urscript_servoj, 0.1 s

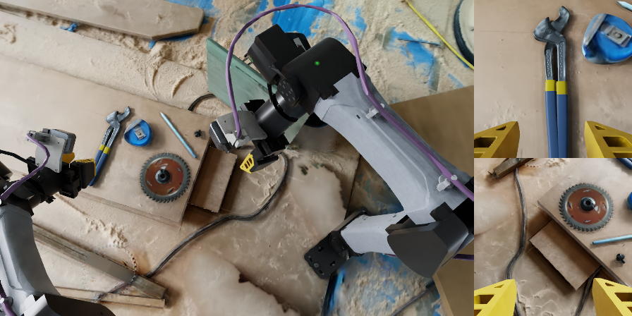R joints -1 88 86 -81 -41 -80, 283 -108 229, 11 65 -75, 99 -16 0, 52. L joints 6 125 103 -44 38 53, 509 163 121, 38 -58 -72, -82 -57 2, 42. Camera 149 -9 770, 22 -16 -96, -61 -79 -1
servoj([-0.0230, 1.5348, 1.5018, -1.4172, -0.7161, -1.3886]) # right
rq_move(113) # right
servoj([0.1044, 2.1763, 1.7920, -0.7743, 0.6637, 0.9215]) # left
rq_move(140) # left

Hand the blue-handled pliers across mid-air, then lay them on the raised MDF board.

rq_move(112) # right
servoj([0.1058, 2.1456, 1.8015, -0.7925, 0.6453, 0.9215]) # left
rq_move(139) # left
